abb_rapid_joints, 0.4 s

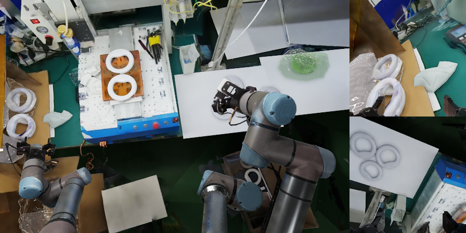R joints 44 -127 109 -94 -70 -41, 371 -371 426, 49 -2 -87, 3 100 -1, 88. L joints 88 -61 119 -203 -91 -140, 692 410 136, 82 -4 -57, -40 -76 -51, 88. Camera 197 -60 1220, 24 -14 -96, -49 -87 0
T_ROB_R: MoveAbsJ [43.6,-127.4,109.4,-93.8,-70.1,-40.5], vmax, fine, tool0;
T_ROB_R: g_MoveTo 87.6;
T_ROB_L: MoveAbsJ [87.9,-61.5,119.1,-202.9,-91.2,-139.9], vmax, fine, tool0;
T_ROB_L: g_MoveTo 87.6;

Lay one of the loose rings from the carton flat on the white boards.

T_ROB_L: MoveAbsJ [90.5,-53.2,104.0,-190.3,-92.3,-171.3], vmax, fine, tool0;
